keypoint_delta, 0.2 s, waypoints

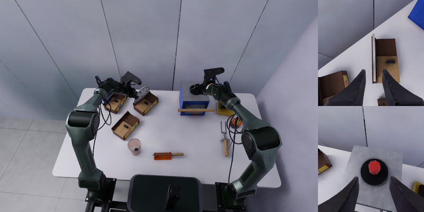R 219 741 623, -16 70 69, 98 1 22, 48. L -150 812 651, 40 79 47, 76 0 -65, 27. Camera 981, 0 83 56, 100 0 0

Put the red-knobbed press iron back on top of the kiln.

done
